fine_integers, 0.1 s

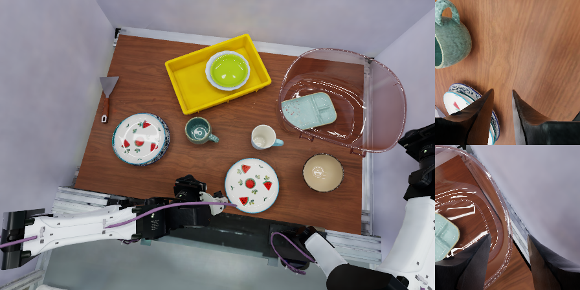R 351 -542 235, 75 -47 -46, -54 -84 -4, 44. L 144 93 102, 56 -25 -79, -83 -16 -54, 21. Camera 134 -12 794, 20 5 -98, 15 -99 -2
35089,-54232,23508,23699,-7326,14594,4440,14399,9327,10163,-20527,18834,-9060,2126

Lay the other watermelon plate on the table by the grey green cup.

35100,-54215,23496,23697,-7321,14575,4418,15552,13794,9171,-21953,16981,-7709,2190
